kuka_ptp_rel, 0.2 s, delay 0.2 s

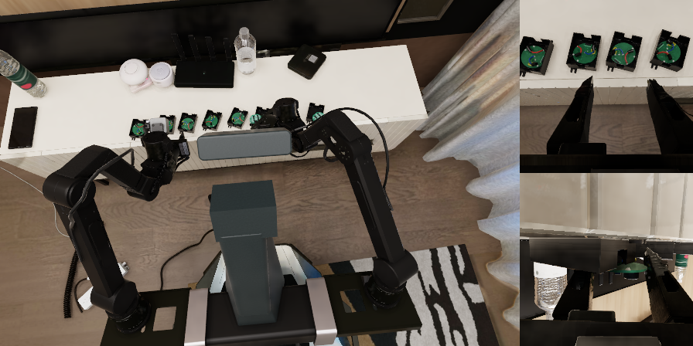R joints 27 130 -79 -40 9 161, 501 -42 175, 60 53 -59, -66 75 0, 41. L joints -25 101 -34 -61 25 -3, 427 213 262, 82 0 -57, 0 -100 0, 50. Camera 33 -22 1073, 30 -1 -95, -9 -100 -1

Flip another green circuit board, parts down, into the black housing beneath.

R: PTP_REL {A1 2.01, A2 -1.52, A3 1.58, A4 -2.62, A5 -9.45, A6 -0.80}
R: GRIP(35.1)
L: GRIP(49.3)
